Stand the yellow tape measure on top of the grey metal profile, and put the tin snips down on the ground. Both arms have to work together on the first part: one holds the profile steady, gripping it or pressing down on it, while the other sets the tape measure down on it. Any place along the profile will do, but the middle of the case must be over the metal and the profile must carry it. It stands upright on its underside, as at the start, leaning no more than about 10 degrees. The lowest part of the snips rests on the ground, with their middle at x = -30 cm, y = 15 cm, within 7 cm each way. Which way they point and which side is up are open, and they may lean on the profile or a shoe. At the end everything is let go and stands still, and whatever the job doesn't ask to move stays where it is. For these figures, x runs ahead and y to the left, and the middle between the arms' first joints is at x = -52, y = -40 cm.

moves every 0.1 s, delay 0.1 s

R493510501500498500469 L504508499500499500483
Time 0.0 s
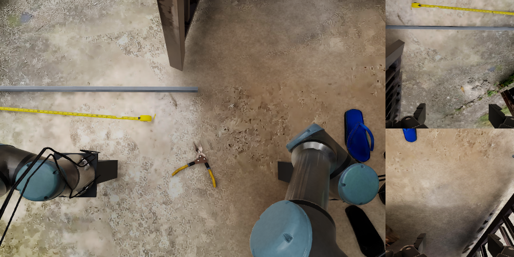C585 R630641323500587549400499501088 L375640324500588548400500501088

R485520502500497500469 L508516497499498499483
R471539503500493500469 L515533494499494499483
R460554504500490500490 L522547492498492498490
R450569505500486500484 L529563489497487497489
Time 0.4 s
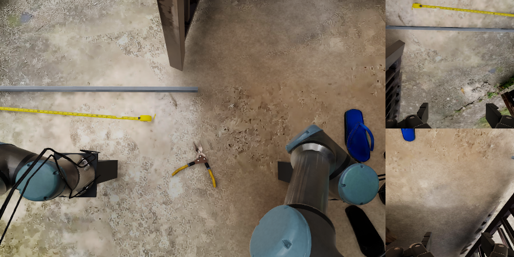C585 R627645324498587549400499498066 L377644323500588548400501499076

R443579505500484500500 L535574487496484496500
R438585506500481500500 L538582486495481495500
R435588505500479500500 L540587485495479495500
R434589505500476500500 L541589484494476494500
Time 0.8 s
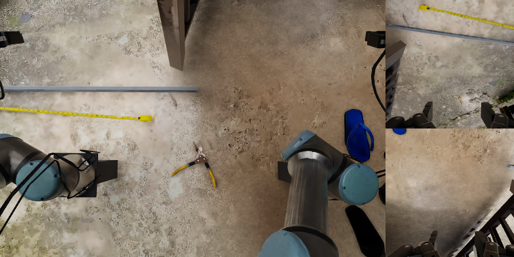C585 R614663325492587549401499485057 L385661321497590544401503486071

R433590505500475500500 L542590484494475494500
R433591505501473500500 L542590484493473493500
R433591505501472500500 L542591483493472493500
R432591504501471500500 L542591483492470493500
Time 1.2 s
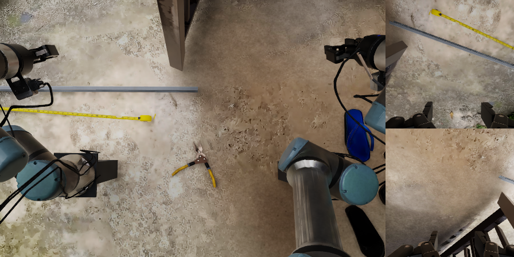C585 R598684327482587546406499465057 L395682317493592538406508466071

R432591504500470500500 L542592483492469493500
R432591503500469500500 L542592483492469493500
R432590503500469500500 L542592482492468493500
R432590503500468500500 L542592482492468492500
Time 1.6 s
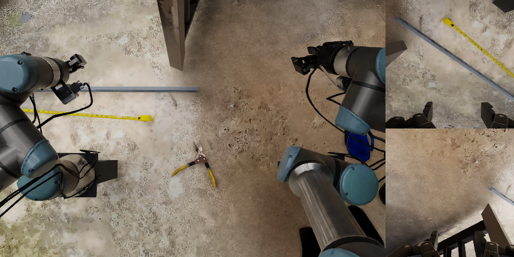C585 R582706328471587541418499443057 L405704314491595530418510443071

R433590503500468500500 L542592482492468492500
R433591503500468500500 L541592482492468492500
R433591503500468500500 L540592482491468492500
R433592503500469500500 L537593482491469493500
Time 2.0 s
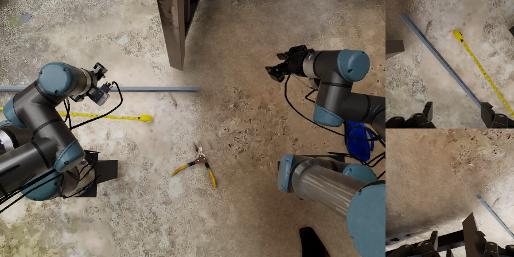C585 R564731329461587530438499421057 L417729309490598520440510421071

R433591503501469500500 L535594482491469493500
R433592504501470500500 L532595482492471493500
R433592503501471500500 L530596481492471493500
R434592504500472500500 L526597481493473493500
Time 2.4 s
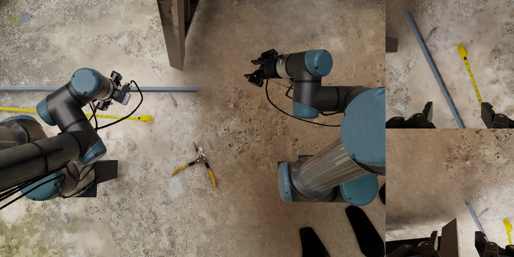C585 R550750330455587521457500410057 L425749306492599512460508409071

R434592504500474500500 L524598481493474494500
R434592504500475500500 L519599482494476494500
R434592504500477500500 L516599482494478495500
R434592504500478500500 L512597483495480495500
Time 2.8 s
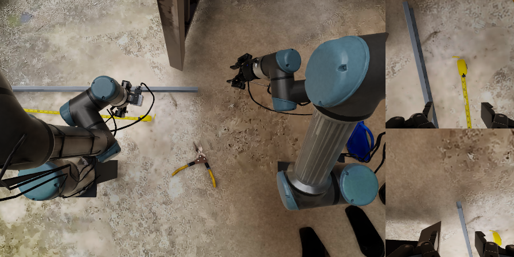C585 R535771332452587510478500402057 L431772302496600505481504402071

R434592504500480500500 L508595484495483496500
R437589504500484500500 L503587485497488497500
R439585503500487500500 L500580486498492498500
R447575503500492501500 L498568488499496499500
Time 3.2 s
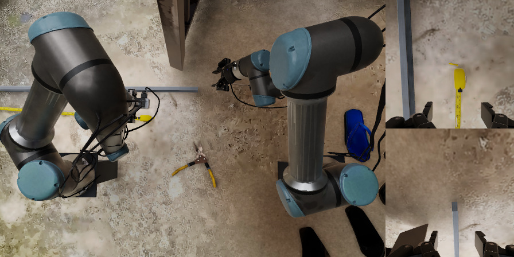C585 R519793333451587502495500400057 L434795299499600501496500400071

R453566502500495501500 L497558490
R461554502 L497544493
R468545502 L497533495
R478531501 L498521496
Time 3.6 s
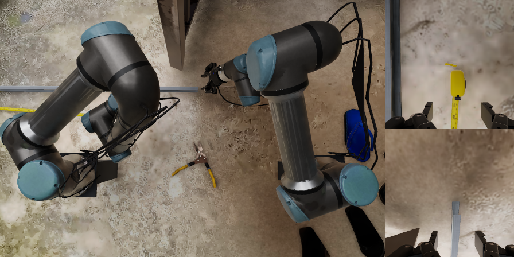C585 R507809333450587499500499400057 L433809296499600500498500400071

R486520501 L499513498
R492511500 L500507499
R496506500 L500503499
R498503500
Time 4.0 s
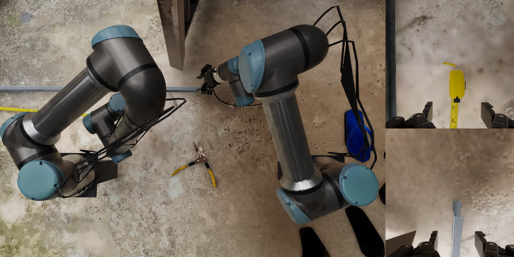C585 R503815334450586499501499400057 L433813295499600500498500400071

R499502500
hold
hold
hold
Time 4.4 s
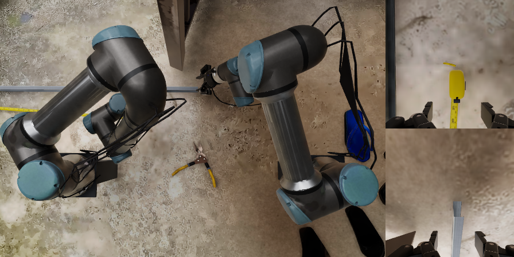C585 R503816334450586499501500400057 L433813295500600500498500400071

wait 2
R498504498 L505505499
R496510497 L510509497
R491521495501500499500 L516523496
R486532493 L520535495
R482537494 L517543496
R480539495 L513548497500499499500
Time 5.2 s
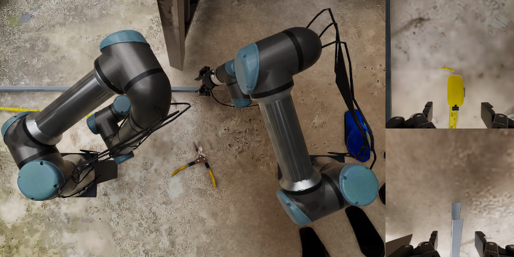C585 R501820333450587500501500400057 L436818294499600500498500400071

R481535497 L508545498
R483531499 L504541499
R487524499 L502532500
R490518500 L501525500
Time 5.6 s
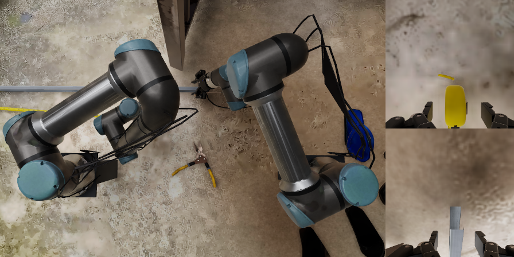C585 R496829332451587500501500400057 L438829294500600500499500400071

R494512500 L501516501
R496507500 L501510501
R498504500 L501505501
R499502500 L501503501
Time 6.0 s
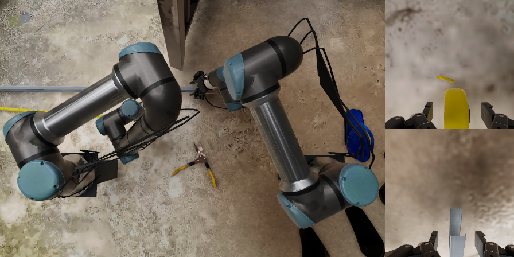C585 R495832332451587500501500400057 L438833294500600500499500400071

hold
hold
hold
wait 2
R500499500500500500460 L500499500500500500460
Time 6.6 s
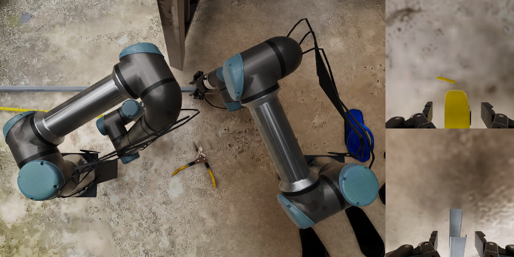C585 R494833332451587500501500400057 L439834294500600500499500400071

R500499500500500500460 L500499500500500500460
R500499500500500500460 L500499500500500500460
hold
R500499501500500500460 L500499500500500500460
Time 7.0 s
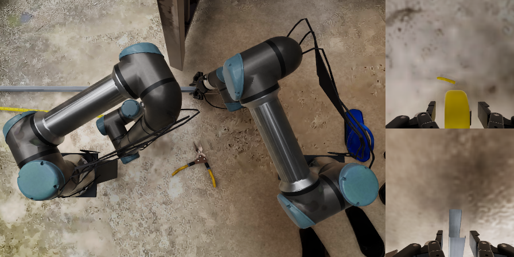C585 R494833331451587500501500400035 L439834294500600500499500400055

R500499501500500500473 L500499500500500500460
R500500501500500500480 L500500500500500500469
R500500501500500500480 L500500500500500500469
R500500500500500500480 L500500500500500500469
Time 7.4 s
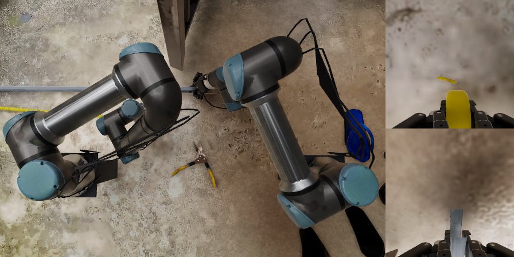C585 R494833331451587500501500400020 L438834294500600500499500400032

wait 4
L500493500
L500485500
L500466504
L500449508
L500441527
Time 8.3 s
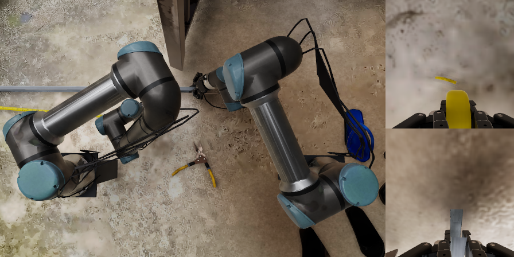C585 R494833331451587500501500400020 L439830294500600500499500400032

L499438544500498500490
L499451564500496500490
L498465579500495500490
L499480584500494500490
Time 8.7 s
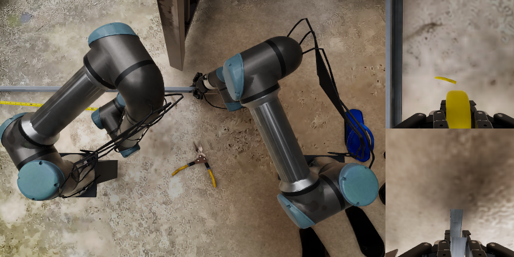C585 R494833331451587500501500400020 L439817303500600500500500400032

L499490586500495500490
L499502574500496500490
L499511562
L499516543
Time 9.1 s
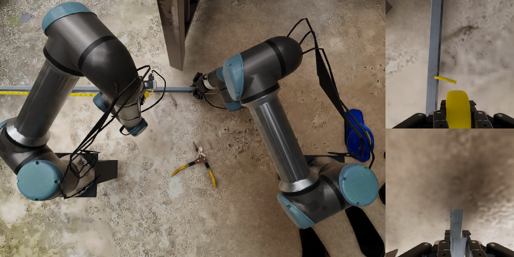C585 R494833331451587500501500400020 L438814322500600500505500400032

L500518528
L499515515
L499511507
L499506503
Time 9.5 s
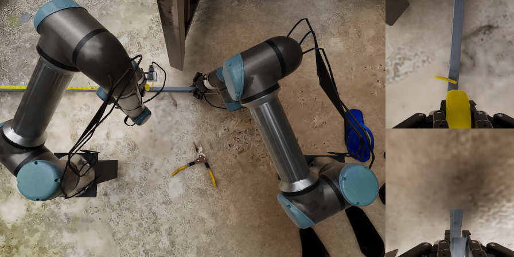C585 R494833331451587500501500400020 L438817331500600500506500400032

L500504501
L500502500
hold
hold
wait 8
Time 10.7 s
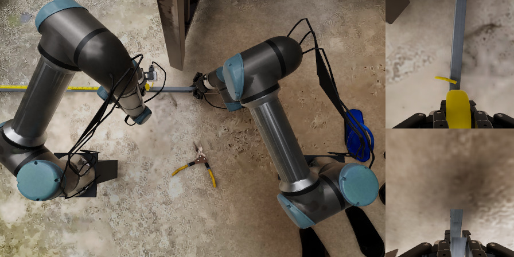C585 R494833331451587500501500400020 L438819331500600500506500400032

L500501500
L500502501
L500503501
L500503502
L500504502
L500503502
L500503502
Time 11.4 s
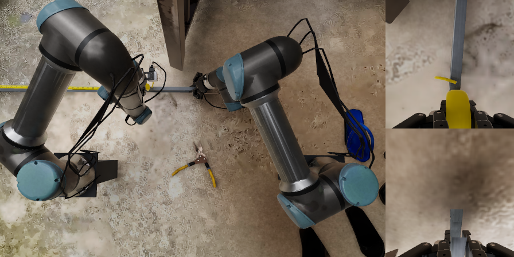C585 R494833331451587500501500400020 L438820332500600499506499400032

L500503501
L500503501
L500503502
L500503502
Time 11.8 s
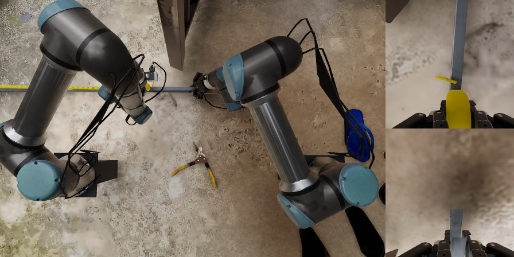C585 R494833331451587500501500400020 L438820332500600499506499400032

L500503502
L499503501
L499502501
L499502501
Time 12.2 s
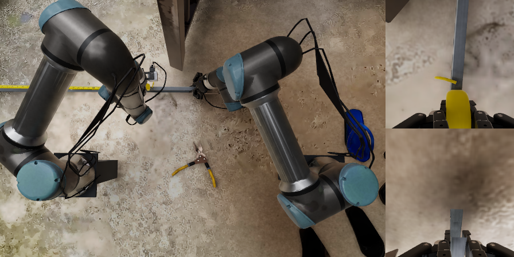C585 R494833331451587500501500400020 L438821332500600499506499400032

L500502501
L500502501
L500502501
L500502501
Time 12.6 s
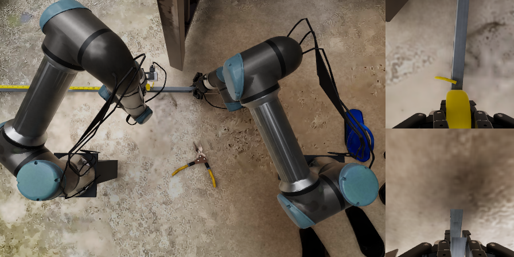C585 R494833331451587500501500400020 L438822332500600500506499400032

L500500500
hold
L500499500
L499498499
L499497499
L499496499
L500496499
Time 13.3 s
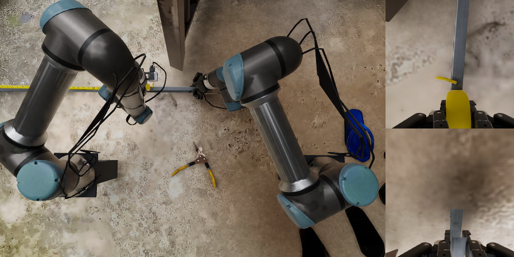C585 R494833331451587500501500400020 L438822332500600499506499400032

L500496500
L501497500
L501498501
L501498501
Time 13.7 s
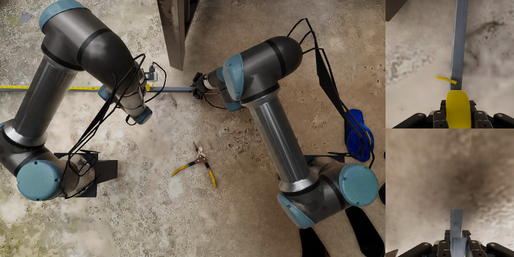C585 R494833331451587500501500400020 L438821332500600499506499400032

L501498501500500500528
L501498501500500500528
L501498501500500500528
L501498501500500500528
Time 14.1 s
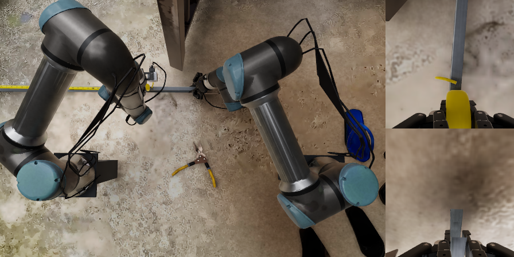C585 R494833331451587500501500400020 L438821332500600499506499400032

L501499501500500500527
L501499501500500500511
hold
hold
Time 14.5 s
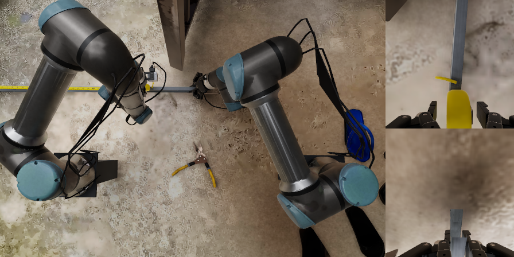C585 R494833331451587500501500400020 L438821332500600499506499400059

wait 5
L500493500
L500486500
L502467497
L504451493
L517442477500502499500
L530437462500505499500
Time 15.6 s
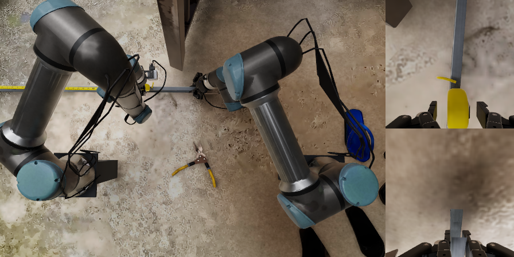C585 R494833331451587500501500400020 L439814331500600499506499400059

L544449444499512497500
L555462431498518496500
L561478423497525495500
L565489418496530494500
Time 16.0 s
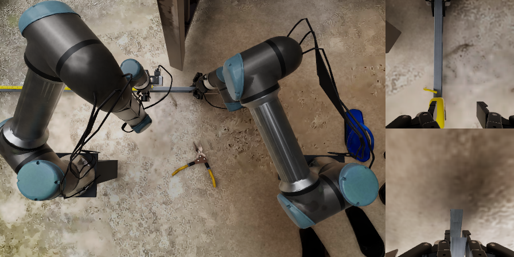C585 R494833331451587500501500400020 L449801320502600499497499400059

L567498416496535493500
L568502415495538493500
L568506414495540492500
L567508414495542492500
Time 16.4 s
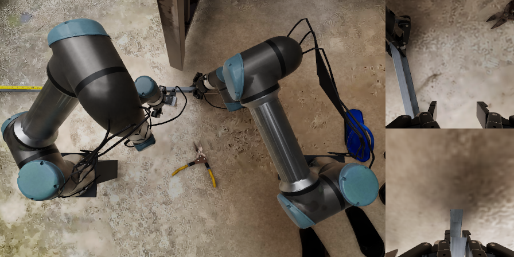C585 R494833331451587500501500400020 L466799301507600494470497405059

L567508413495542492500
L568509414495543491500
L568509414495541492500
L568510414495540492500
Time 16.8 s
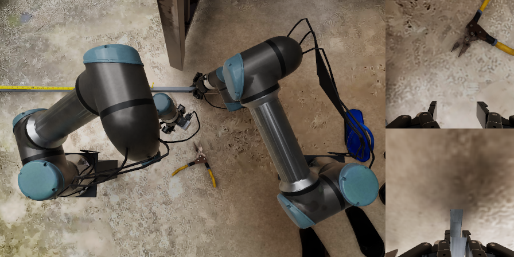C585 R494833331451587500501500400020 L483801281511599487439496421059

L567513415496536493500
L565517417496533494500
L559521424497526495500
L553524431497520496500
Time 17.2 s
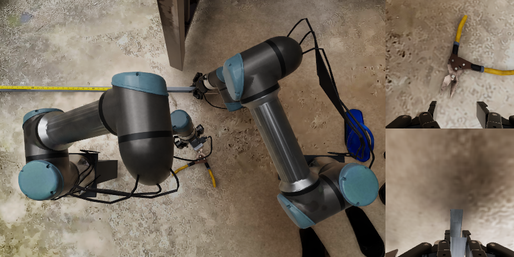C585 R494833331451587500501500400020 L500803261512597480417499444059

L544526443498513498500
L536527453499508499500
L526523465500504500500
L518520475
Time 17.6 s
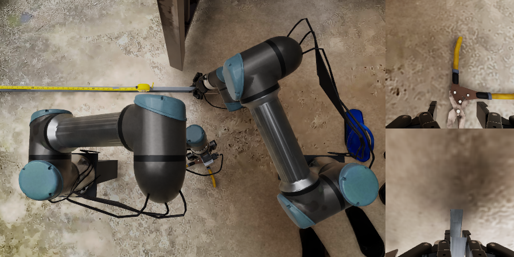C585 R494833331451587500501500400020 L512809246512597477411500455059

L510514484
L505509491
L502506496
L500504498
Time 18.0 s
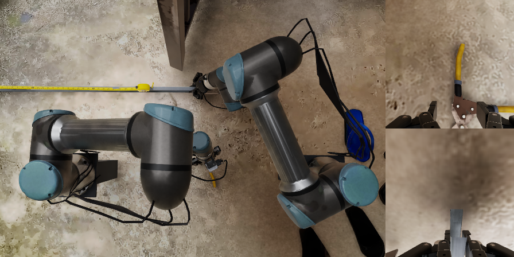C585 R494833331451587500501500400020 L515812241512597477410500456059

L499503500
L499503500
L499502501
L499502501
L499502501
L498502501
L498502501
L498502501
L498502501
L498502500
L499501500
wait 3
R500500501500500500532 L499508497500500500489
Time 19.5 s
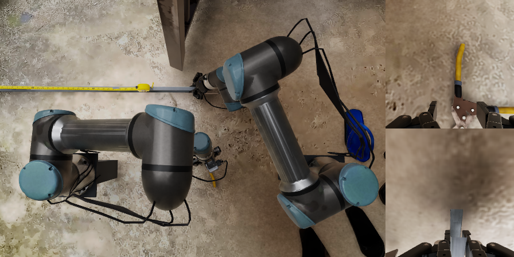C585 R494833331451587500501500400020 L515813241511597477410500456059

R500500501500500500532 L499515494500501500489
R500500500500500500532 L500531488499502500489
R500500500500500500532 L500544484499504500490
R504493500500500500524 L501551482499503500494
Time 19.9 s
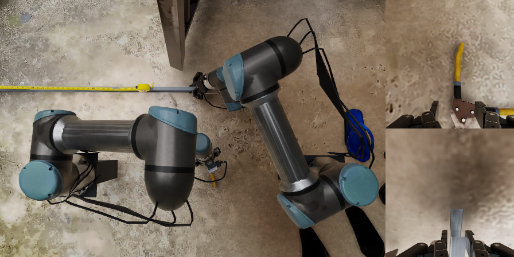C585 R494833332451587500501500400037 L515817240511597477410500457052

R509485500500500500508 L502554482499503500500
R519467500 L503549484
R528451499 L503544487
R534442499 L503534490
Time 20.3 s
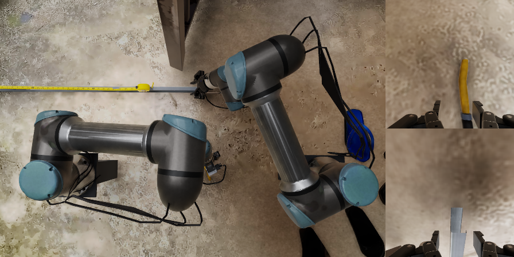C585 R496829332451587500501501400053 L516829236510597476409500459048

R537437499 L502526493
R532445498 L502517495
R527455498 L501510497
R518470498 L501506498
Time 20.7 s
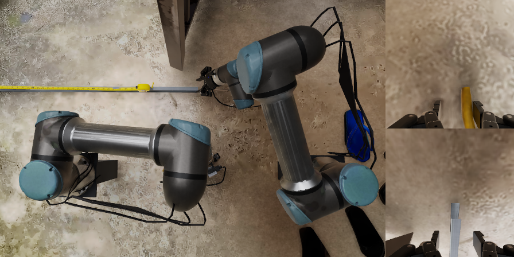C585 R504815332451587500501501400053 L516836234510596476409499459049

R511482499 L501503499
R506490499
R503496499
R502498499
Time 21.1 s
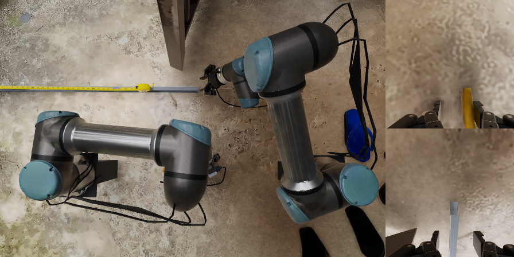C585 R508809332451587500501501400053 L516837234510596476409499459049

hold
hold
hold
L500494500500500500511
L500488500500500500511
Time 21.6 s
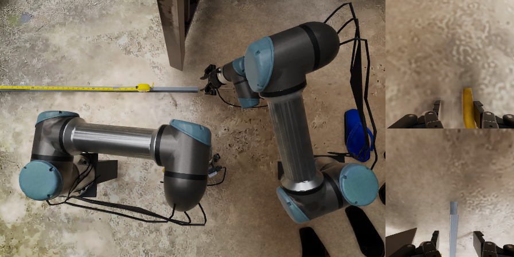C585 R508809332451587500501501400053 L516837234510596476409499459049

L496472504500498500511
L493458507500497500511
L479456523501490500506
L467458537501483500500
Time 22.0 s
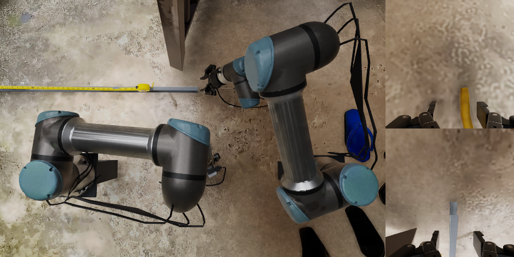C585 R508809331451587500501500400053 L515832234510596476409499458060

L459465545501479500500
L455472549501478500500
L458478546500481500500
L463483541500485499500
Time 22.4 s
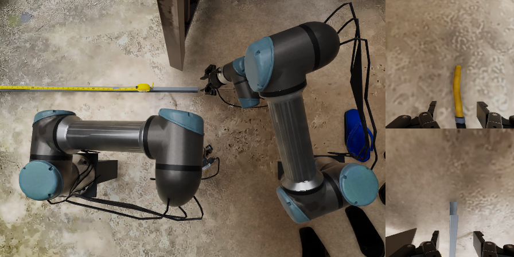C585 R508809331451587500501500400053 L506823244514597478416500445060

L471487532500490499500
L477490525500494499500
L485493517500497500500
L491495510
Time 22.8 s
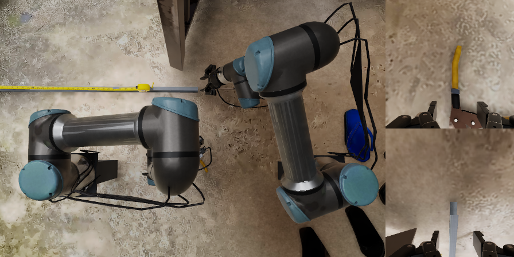C585 R508809331451587500501500400053 L499820252516597480422500437060

L496497506
L498498503
L499498502
hold
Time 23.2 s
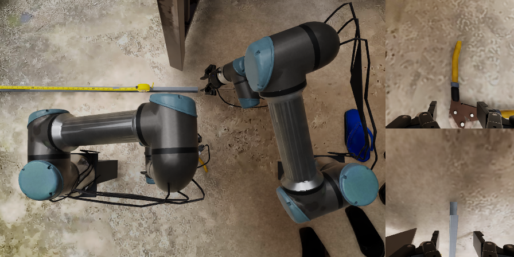C585 R508809331451587500501500400053 L497820254516597480423500436060

hold
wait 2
L502504498500500500489
L504509495500500500489
L506521491500501499489
